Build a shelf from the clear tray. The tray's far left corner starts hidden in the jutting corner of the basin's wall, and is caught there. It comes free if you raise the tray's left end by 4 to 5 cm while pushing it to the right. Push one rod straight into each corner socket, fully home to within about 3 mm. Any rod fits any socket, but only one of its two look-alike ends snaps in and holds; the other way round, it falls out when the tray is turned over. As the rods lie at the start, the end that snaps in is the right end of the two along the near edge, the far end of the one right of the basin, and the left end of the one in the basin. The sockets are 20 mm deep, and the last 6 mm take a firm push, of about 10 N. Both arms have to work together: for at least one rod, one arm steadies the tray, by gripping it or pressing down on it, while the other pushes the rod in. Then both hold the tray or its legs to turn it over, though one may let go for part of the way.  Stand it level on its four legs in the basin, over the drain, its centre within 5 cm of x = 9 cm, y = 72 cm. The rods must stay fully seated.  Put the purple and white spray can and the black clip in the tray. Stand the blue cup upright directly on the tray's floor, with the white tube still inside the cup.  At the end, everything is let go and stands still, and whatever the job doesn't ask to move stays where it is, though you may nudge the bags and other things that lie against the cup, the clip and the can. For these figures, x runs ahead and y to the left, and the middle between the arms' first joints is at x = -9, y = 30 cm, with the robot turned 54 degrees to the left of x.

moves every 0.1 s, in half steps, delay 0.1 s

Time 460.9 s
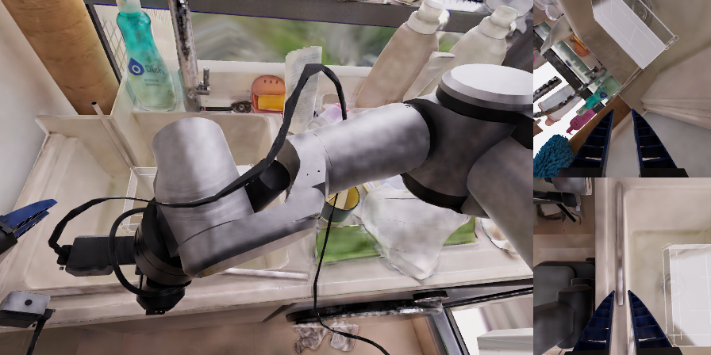C556 R466618273460592495490500599021e555543293 L425601297521545587437574477029e424575171

R498496503
R498498503
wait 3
R497504501
R498510499
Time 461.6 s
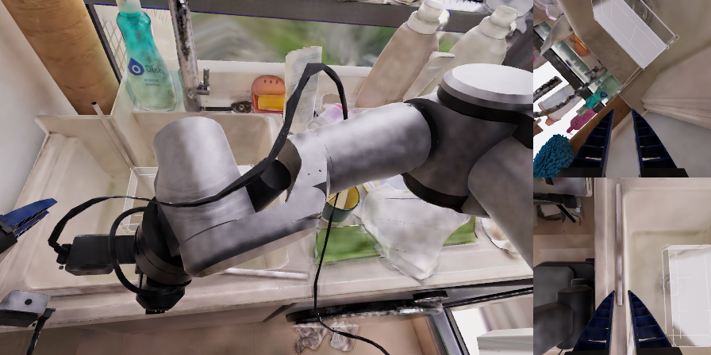C556 R466617273459591496490500599021e556543293 L426601297521546587436574477029e424574171

R500514496
R499512494
R499512494
R499514494
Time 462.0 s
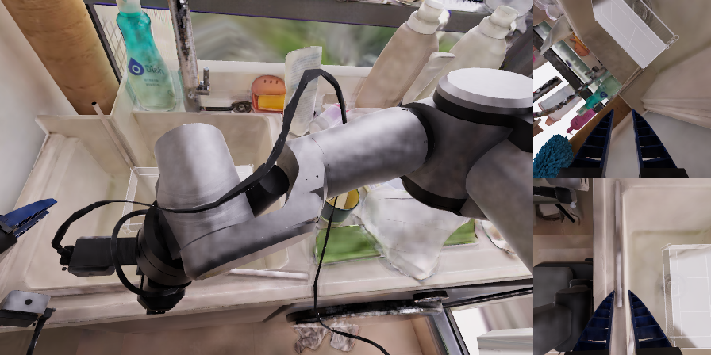C556 R465620273459591496490500599021e555545293 L426601297521546586436574477029e424574171

R500516496
R500510496
R499510497
R498512496
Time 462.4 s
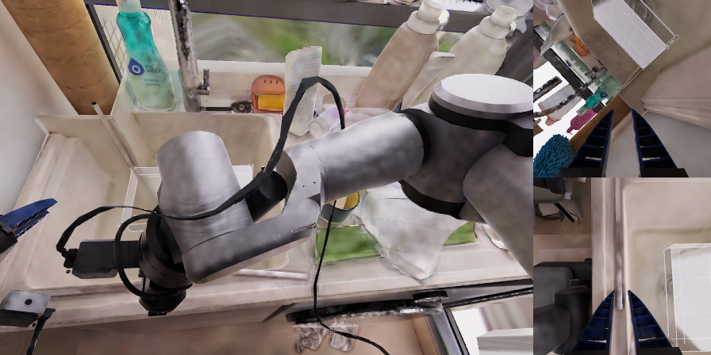C556 R466622273460591496490500600021e555546292 L426601297521546586436574477029e424574171

R500516496
R500512496
R499512497
R498512496
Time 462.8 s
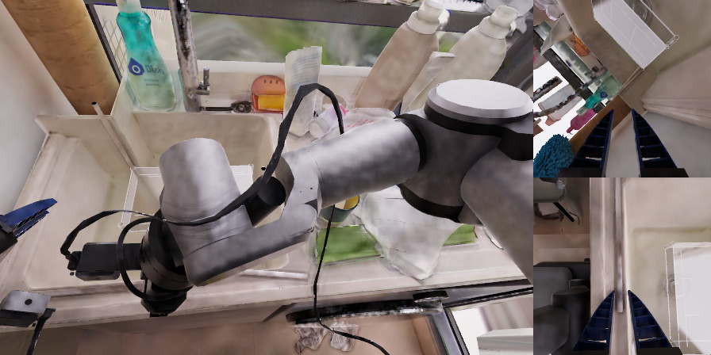C556 R465624273459591496490500600021e555547292 L426601297521546586436574477029e424574171

R500516496
R500512496
R499508497
R500500500
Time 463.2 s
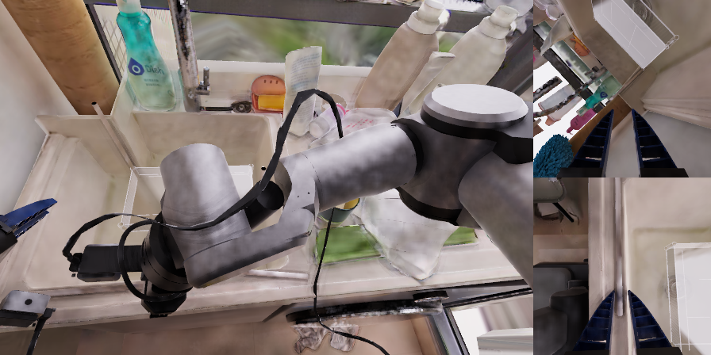C556 R465625273459591496490500599021e555548292 L426601297521546586436574477029e424574171

R500500500
hold
hold
hold
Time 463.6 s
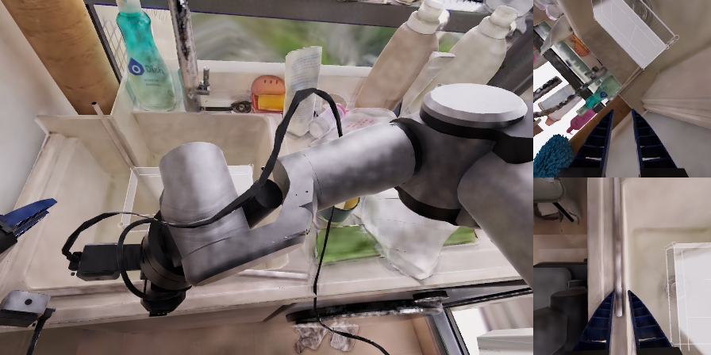C556 R465625273459591496490500600021e555548292 L426601297521546586436574477029e424574171

R499502497500500500480
R501500498500500500480
R501500498500500500492
R501502498500500500493
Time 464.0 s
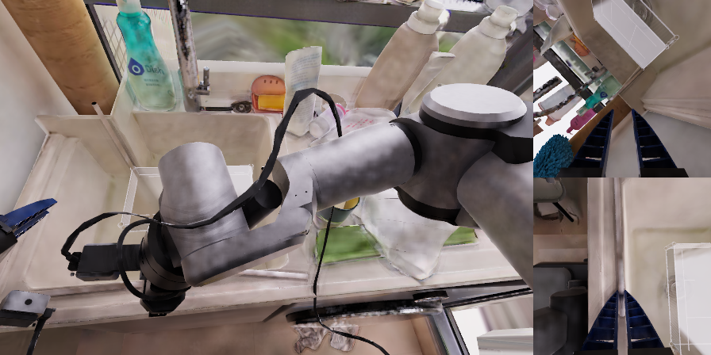C556 R465625273459591496490500599008e556547292 L426601297521546586436574477029e424574171

R501502498500500500493
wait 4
R508470529498498503493
R514438558
R516446604500500507493
R518474619500498512493
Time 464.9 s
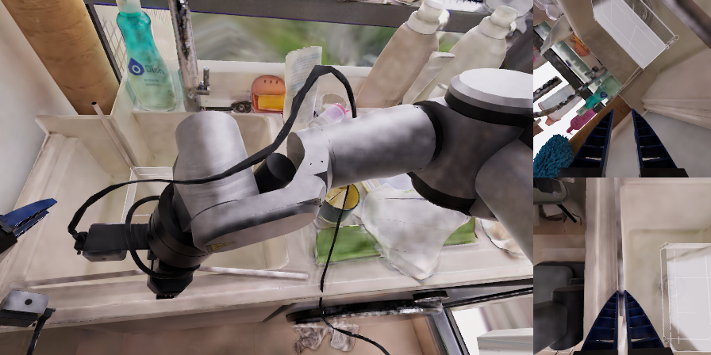C556 R467619279458590493487502599008e559544293 L426601297521546586436574477029e424574171

R525492631496502510493
R526492626495502509493
R524484628497498512493e516518493
R524480625499494516493e504522493
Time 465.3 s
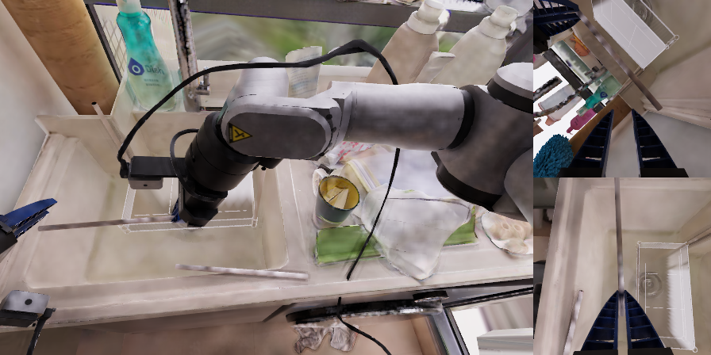C556 R472616304452587489482502598008e567542293 L426601297521546586436574477029e424574171

R512466592502484527493
R501452559506474536493
R500446545505470541493
R502446543505470541493
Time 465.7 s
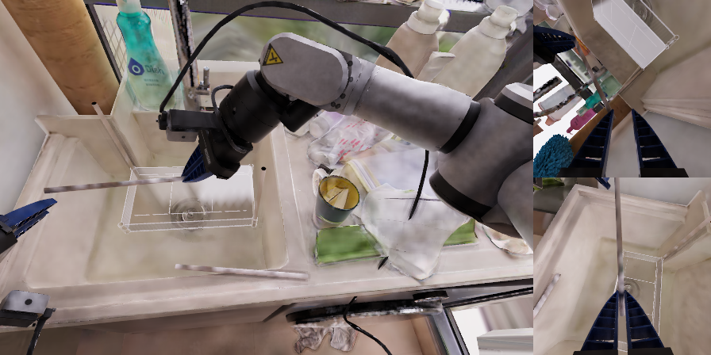C556 R474608321435573480462492592008e568547292 L426601297521546586436574477029e424574171

R498468527502486523493
R497488512499500506493
R496496500
R496494502
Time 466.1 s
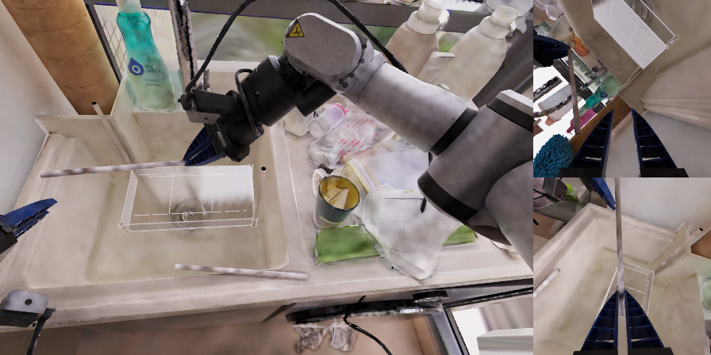C556 R475604324430567476457487590008e567548291 L426601297521546586436574477029e424574171

R496494502
R497494501
R496494500
R497494501
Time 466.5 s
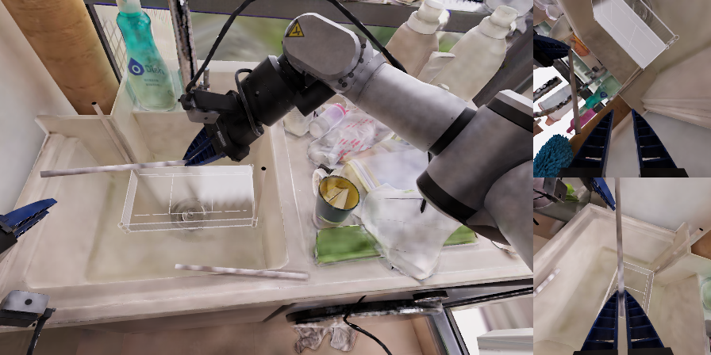C556 R474604324430567476457487589008e566548291 L426601297521546586436574477029e424574171

R497494501
R497494501
R498496503
R498496503
R497494501
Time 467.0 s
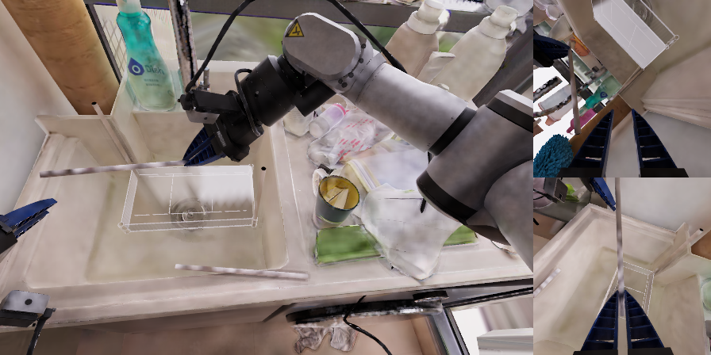C556 R474604324430567476457487589008e566548291 L426601297521546586436574477029e424574171

R497494501
R498494503
R498496503
R497494501
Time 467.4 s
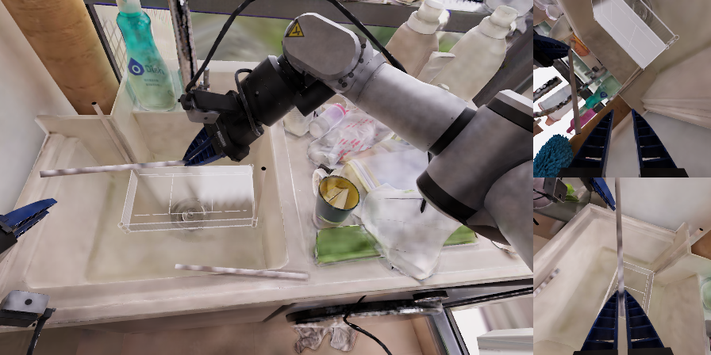C556 R474604324430567476457487590008e566548291 L426601297521546586436574477029e424574171

R497494501
R497494501
R497494501
R499494502
R498496503
R498496503
R498496503
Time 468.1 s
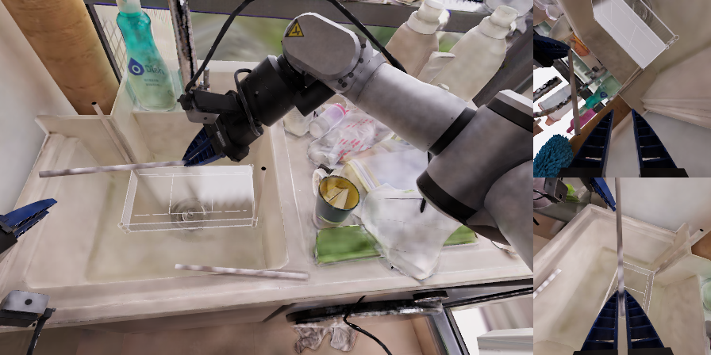C556 R474604324430567476457487589008e566548291 L426601297521546586436574477029e424574171

R499494502
R497494501
R497494501
R498496503
R498496503
R498496503
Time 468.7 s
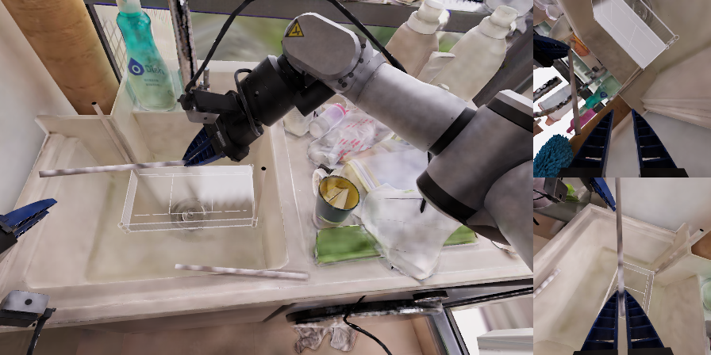C556 R474604324430567476457487589008e566548291 L426601297521546586436574477029e424574171

R497494501
R497494501
R497494501
R499494502
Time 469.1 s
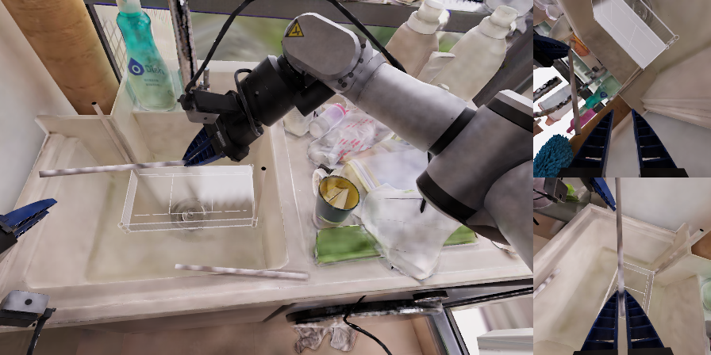C556 R474604323430567476457487589008e566548291 L426601297521546586436574477029e424574171

R498494503
R498496503
R499496502
R497494501
R497494501
R498496503 L527488510510500492500
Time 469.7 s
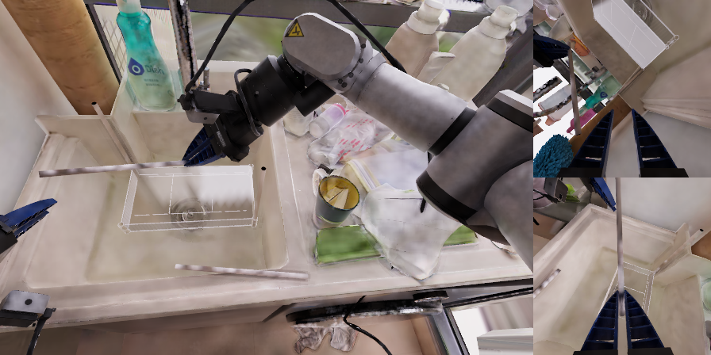C556 R474604323430567476457487589008e566548291 L426601297521546586436574477029e425575171

R498496503 L556476520520502482500
R499496502 L570470524524502477500
R497494501 L566472527524500477500
R497494501 L565472531523500479500
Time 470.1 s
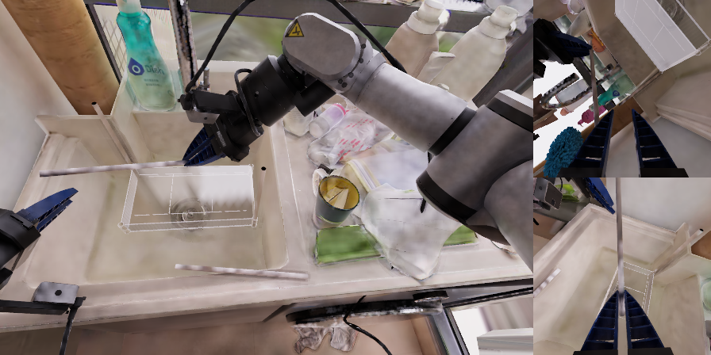C556 R474604323430567476457487589008e566548291 L438596301527528592447584490029e430578172

R498494503 L563476534521502478500
R498496503 L554484550517502484500e501530536
R498496503 L545494561509500489500e496536552
R497494501 L528494538505502496500
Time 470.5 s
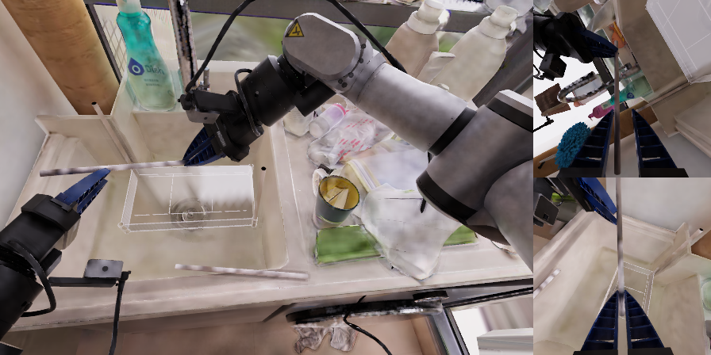C556 R474604324430567476457487589008e566548291 L448593311529515594457590499029e434583176

R497494501 L510494514
R497494501
R498496503
R498496503
R498496503
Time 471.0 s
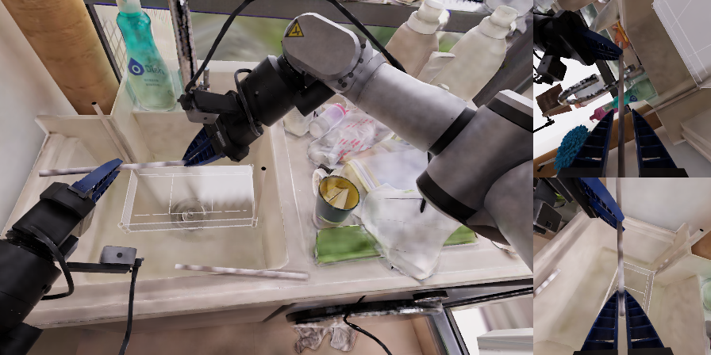C556 R474604324430567476457487589008e566548291 L450592312530514594457590500029e433585180

R497494501
R497494501
R497494501
R498496503
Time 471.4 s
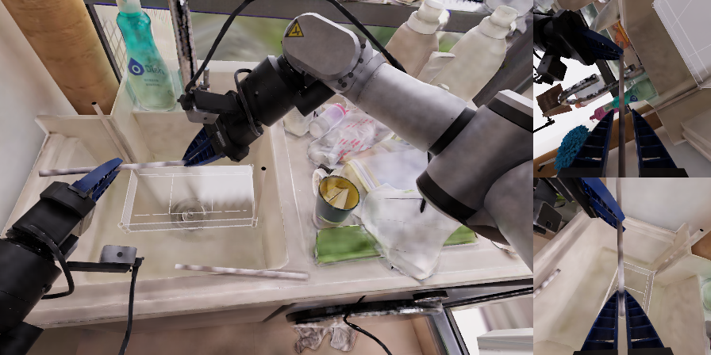C556 R474604323430567476457487589008e566548291 L450592312530514594457590501029e433585180

R498496503
R499494502
R497494501
R499494502
R498496503
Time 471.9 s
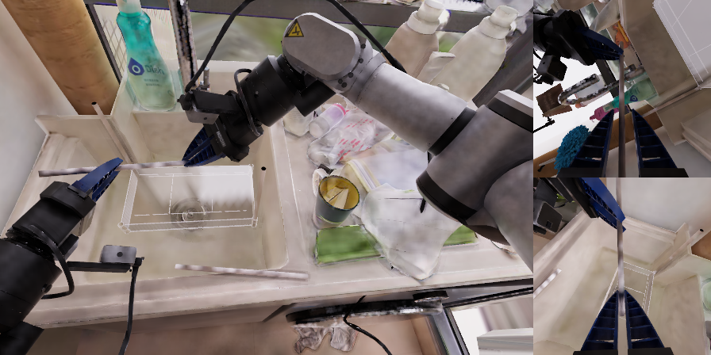C556 R474604323430567476457487589008e566548291 L450592312530514594457590501029e433585180

R498496503
R499494502
R497494501
R499494502
R498496503
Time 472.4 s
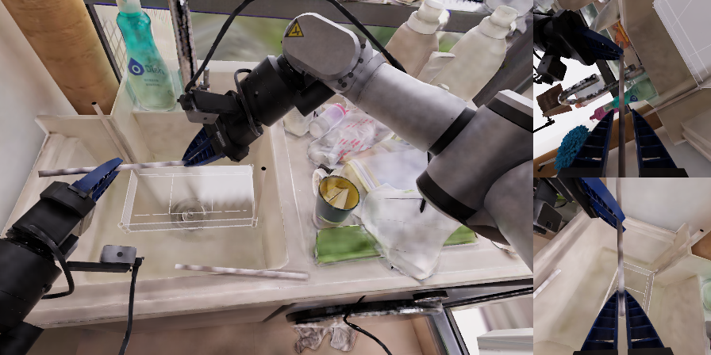C556 R474604324430567476457487589008e566548291 L450592312530514594457590501029e433585180

R498496503
R498496503
R499494502
R497494501
R497494501
R498496503
R498496503 L500500500500500500471
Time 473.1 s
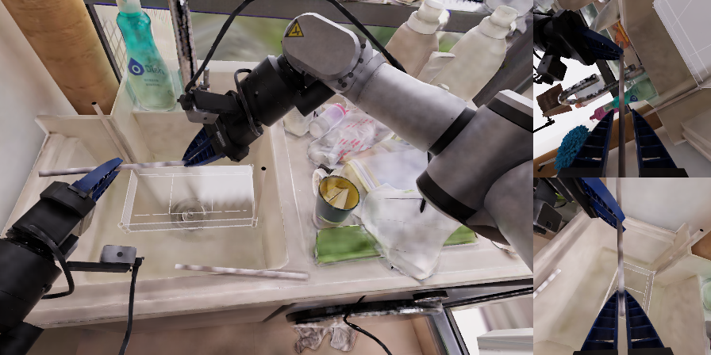C556 R474604323430567476457487589008e566548291 L450592312530514594457590501029e433585180

R499494502 L500500500500500500471
R497494501 L500500500500500500484
R497494501 L500500500500500500492
R497494501 L500500500500500500491
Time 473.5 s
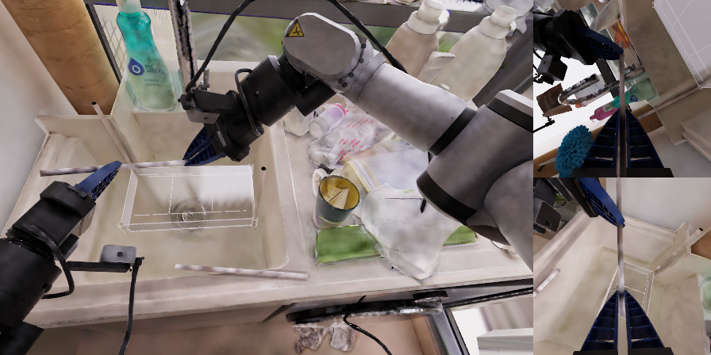C556 R474604324430567476457487589008e566548291 L450592312530513594457590501009e433585180

R497494501 L500500500500500500491
R497494501
R497494501
R497496501
R497496501
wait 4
R498498499500500500514
R498498499500500500514
R500500500500502500510
R503506502
R506508501
